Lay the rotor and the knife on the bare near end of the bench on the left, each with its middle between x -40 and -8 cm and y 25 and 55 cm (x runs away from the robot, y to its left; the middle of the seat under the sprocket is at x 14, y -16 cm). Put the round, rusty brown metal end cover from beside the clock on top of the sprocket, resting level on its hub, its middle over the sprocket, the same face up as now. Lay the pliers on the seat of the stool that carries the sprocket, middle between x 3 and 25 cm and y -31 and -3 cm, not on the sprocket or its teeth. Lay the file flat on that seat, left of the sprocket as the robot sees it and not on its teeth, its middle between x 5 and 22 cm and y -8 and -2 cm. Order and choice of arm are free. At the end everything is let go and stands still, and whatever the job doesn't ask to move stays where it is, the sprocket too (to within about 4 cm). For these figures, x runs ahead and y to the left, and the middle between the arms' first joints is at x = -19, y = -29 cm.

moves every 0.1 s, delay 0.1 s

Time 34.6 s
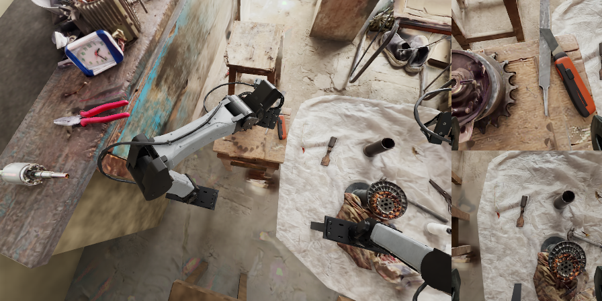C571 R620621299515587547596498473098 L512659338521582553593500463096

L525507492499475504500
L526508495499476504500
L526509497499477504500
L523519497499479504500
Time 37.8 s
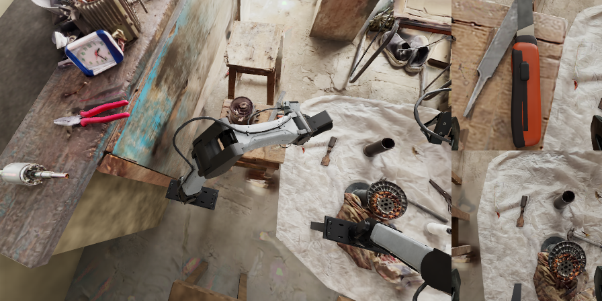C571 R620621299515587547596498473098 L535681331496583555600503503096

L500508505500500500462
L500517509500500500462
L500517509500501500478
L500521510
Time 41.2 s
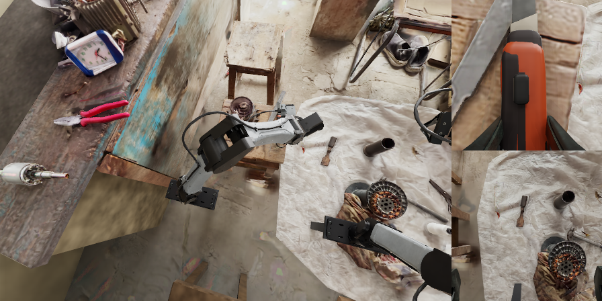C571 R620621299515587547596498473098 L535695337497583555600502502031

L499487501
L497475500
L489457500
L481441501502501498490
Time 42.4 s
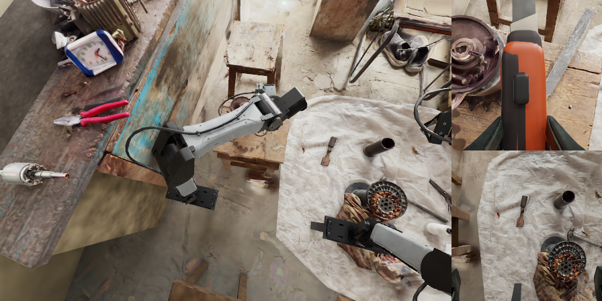C571 R620621299515587547596498473098 L511660337496582557600502505031

L449449492503505501490
L449451492502505502490
L449452492502505502490
L451450492502505501490
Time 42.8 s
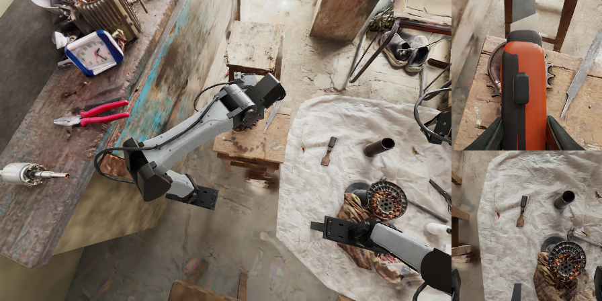C571 R620621299515587547596498473098 L495645336495581559600502505031

L453446492503505499490
L453443492504506499490
L453444491504506499490
L453446491503507500490
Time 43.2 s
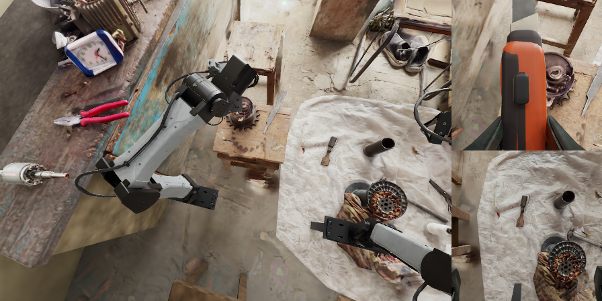C571 R620621299515587547596498473098 L479630336495580560600502506031

L454449490503507500490
L454450489503507500490
L454452487504506500490
L454452485505505500490
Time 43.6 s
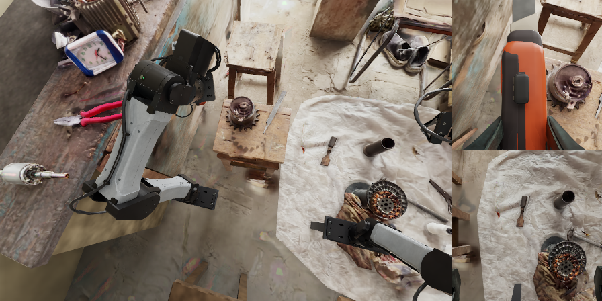C571 R620621299515587547596498473098 L463615335494579561600502508031

L460459485506505501490
L466464485507505501490
L470470486507504501490
L471470488509502501490
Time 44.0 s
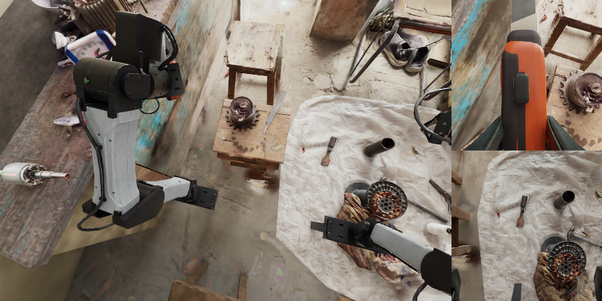C571 R620621299515587547596498473098 L447603333491577563599502512031

L471469488510500501490
L471469489511499501490
L470470489511497501490
L469473490511496502490
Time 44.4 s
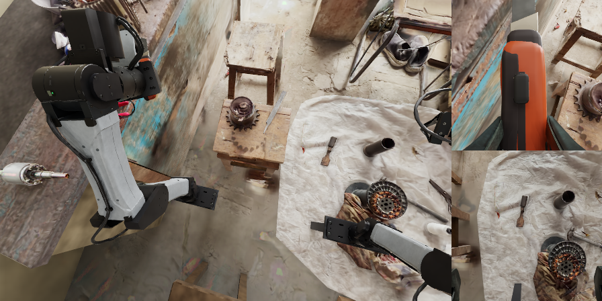C571 R620621299515587547596498473098 L434597329484574565598502521031

L469476490510494502490
L469479490509493503490
L469481490509490503490
L469483489508489503490
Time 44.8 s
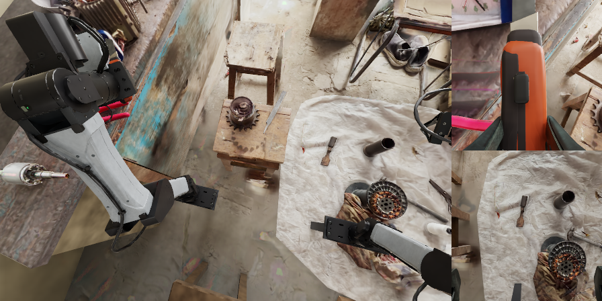C571 R620621299515587547596498473098 L421592324473571565593502537031

L468484487507487504490
L467483486507486504490
L468484484507485505490
L467486482507485505490
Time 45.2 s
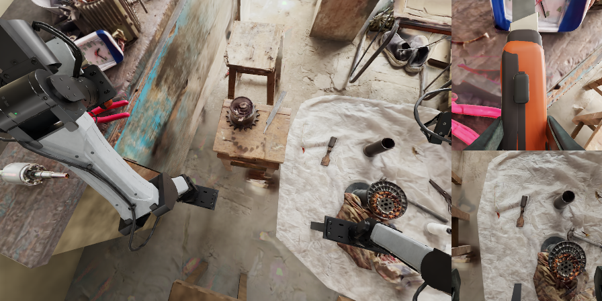C571 R620621299515587547596498473098 L408590318459569560583501555031

L469486479506484505490
L468486478506484505490
L470486478505484506490
L470486476505484506490
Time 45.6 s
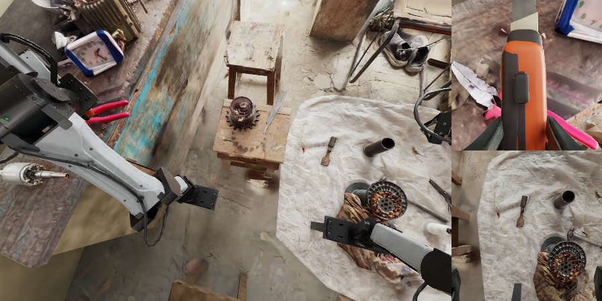C571 R620621299515587547596498473098 L397590309446569549568501573031

L472488474504485505490
L473489471503484504490
L475496474502486503490
L478504476501488501490
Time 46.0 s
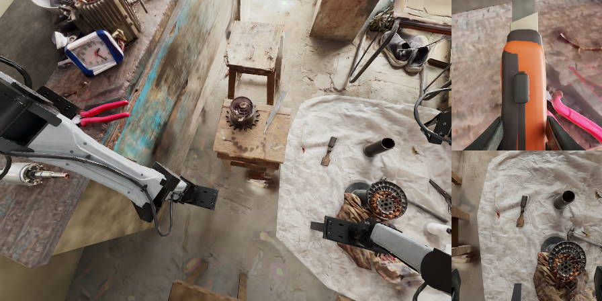C571 R620621299515587547596498473098 L387590298437569535549501587031

L482516481500491498490
L484518487500494498490
L489508496501498502490
L491502502502501504490
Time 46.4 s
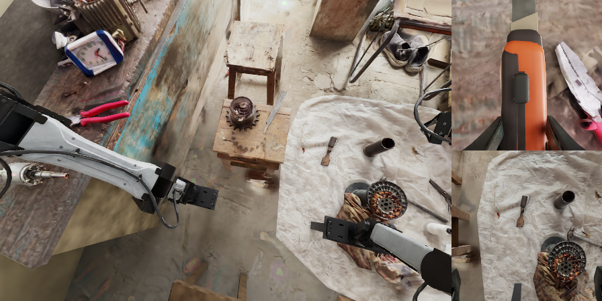C571 R620621299515587547596498473098 L382599290441578521535501593031

L492500504503502504490
L492503503502501503490
L493502504502502503490
L494500505503503504490
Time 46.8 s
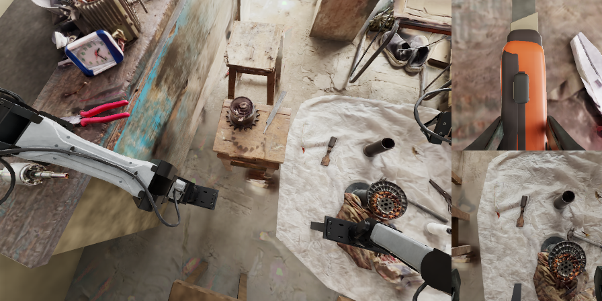C571 R620621299515587547596498473098 L381604289445582519534501594031

L494499506503503504490
L493499506503503504490
L494495507503503505490
L493496507503503505490
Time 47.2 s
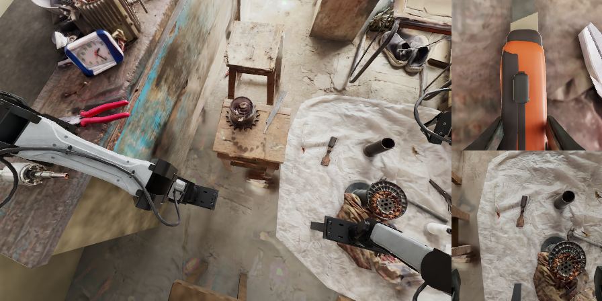C571 R620621299515587547596498473098 L381607289448584518533501594031

L493498507503503505490
L493500507503503505490
L494497507503503506490
L496496505503503505490
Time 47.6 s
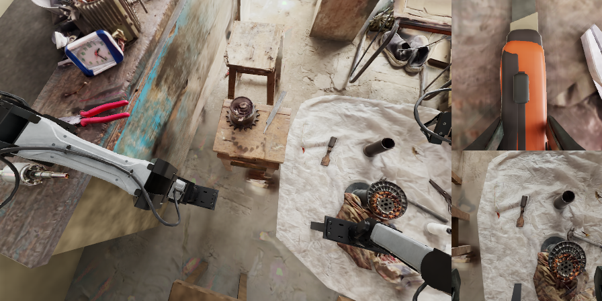C571 R620621299515587547596498473098 L380608289448584518533501594031

L498496504503503504490
L499496504503503504490
L499496505502503504490
L499496504502503504490
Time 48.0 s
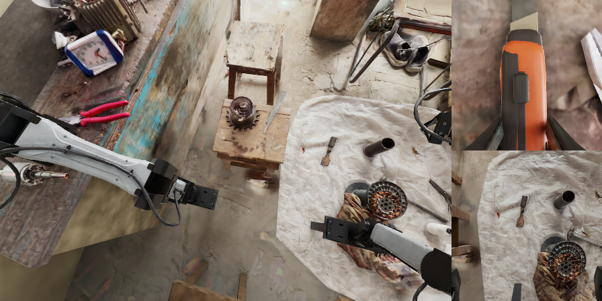C571 R620621299515587547596498473098 L379608289448583518533500594031

L500495504502503504490
L500495503502503503490
L500495503502502503490
L499495502
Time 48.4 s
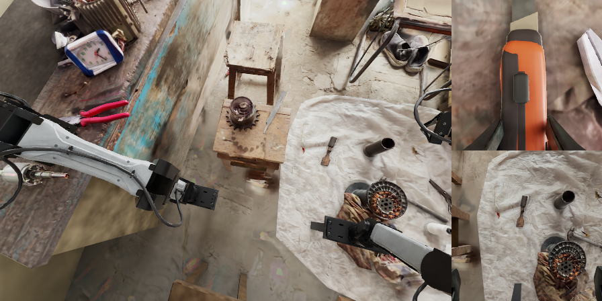C571 R620621299515587547596498473098 L379608290447583520535500594031

L499496501
L499496500
L499498500
hold
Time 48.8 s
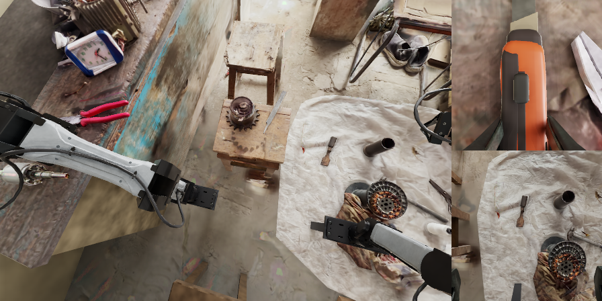C571 R620621299515587547596498473098 L379608291446581522536499593031

hold
hold
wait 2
L500500499499500499522
L500500499499500499522
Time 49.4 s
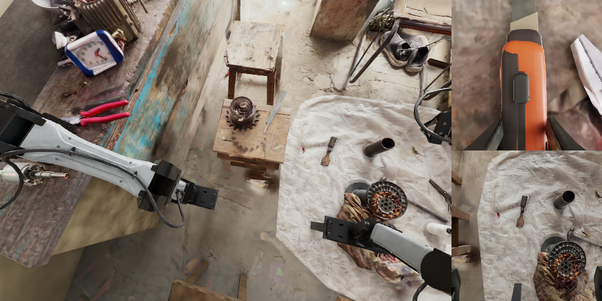C571 R620621299515587547596498473098 L379607291445581522536499593031

L500500499499500500520
hold
hold
hold
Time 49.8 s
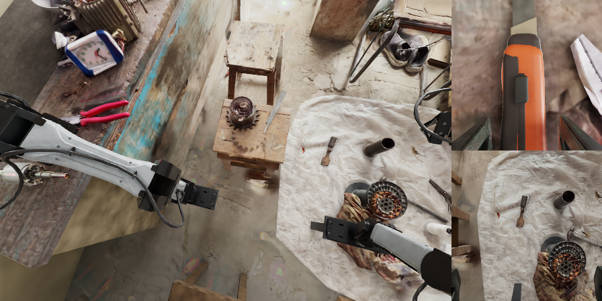C571 R620621299515587547596498473098 L379607291445581522536499593050

L501489500501499502500
L502477501502499504500
L513471503503498506500
L525473504503497506500
L537487505503496505500
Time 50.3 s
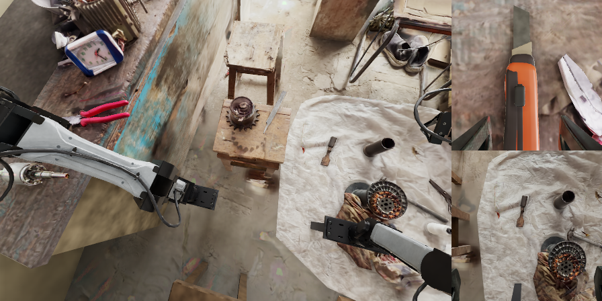C571 R620621299515587547596498473098 L380599292439575525537499593050

L542494502503493506500
L541499504504491507500
L533501508505488508500
L519503513505485509500
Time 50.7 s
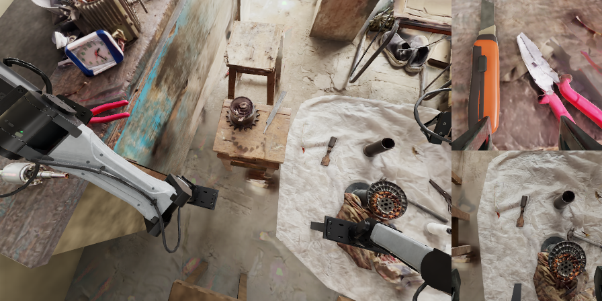C571 R620621299515587547596498473098 L395595297435569531541499591050

L507503514504483509500
L498501508504482509500
L494499505504482509500
L493501504502485508500
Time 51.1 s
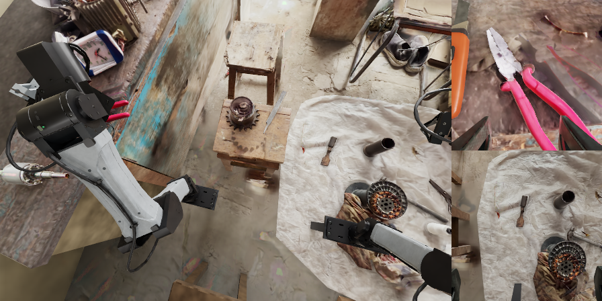C571 R620621299515587547596498473098 L402596304430563532540497592050

L495501505502488507500
L496501504501490506500
L495501501500492504500
L496502502499493504500
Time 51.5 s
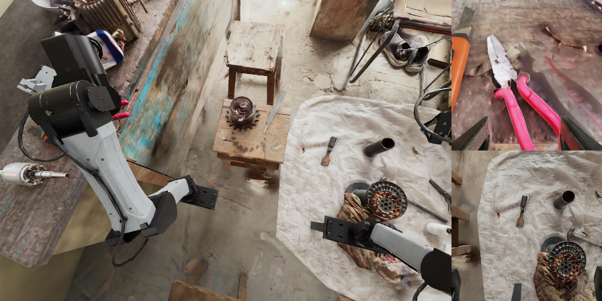C571 R620621299515587547596498473098 L402595308423558528531496595050

L497503502499494504500
L498503505499495504500
L498504505499495505500
L497504503498495504500
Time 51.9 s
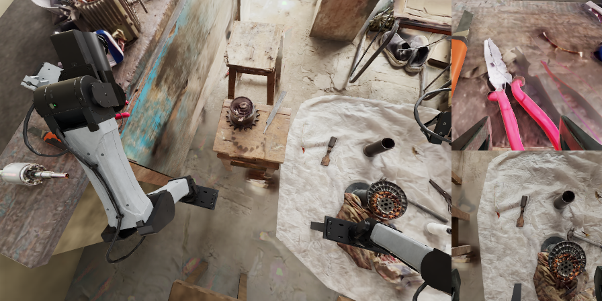C571 R620621299515587547596498473098 L402595309421556527529495596050

L497503501498496503500
L496502499498496502500
L497502498498496502500
L497502498498497502500
